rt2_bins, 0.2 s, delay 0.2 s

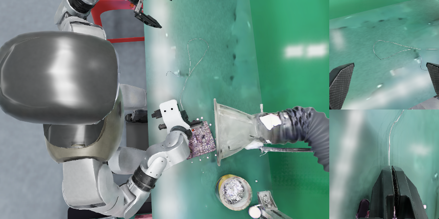R 209 21 27, 22 63 -74, 89 18 41, 1. L 165 277 164, 76 -32 -57, -37 -93 2, 82. Camera 147 -83 741, 1 16 -99, 100 -5 0

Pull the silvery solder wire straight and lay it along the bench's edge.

0 128 128 128 129 128 127 255 128 128 128 128 128 128 0
